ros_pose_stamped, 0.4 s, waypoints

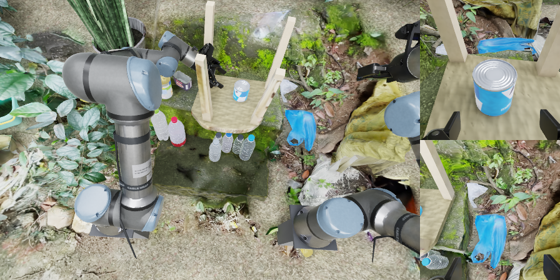R 373 -450 427, 51 0 -86, -1 -100 0, 88. L 603 -15 135, -11 -82 -57, -99 12 3, 88. Camera -153 29 950, 47 1 -88, 5 -100 2
right_pose: {position: {x: 0.3727, y: -0.4502, z: 0.4269}, orientation: {x: -0.965, y: 0.004, z: -0.262, w: 0.001}}
right_gripper: {position: 0.0876}
left_pose: {position: {x: 0.6030, y: -0.0145, z: 0.1346}, orientation: {x: 0.591, y: -0.659, z: 0.300, w: 0.356}}
left_gripper: {position: 0.0875}

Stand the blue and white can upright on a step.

left_pose: {position: {x: 0.5955, y: -0.1030, z: 0.0793}, orientation: {x: 0.568, y: -0.675, z: 0.301, w: 0.362}}
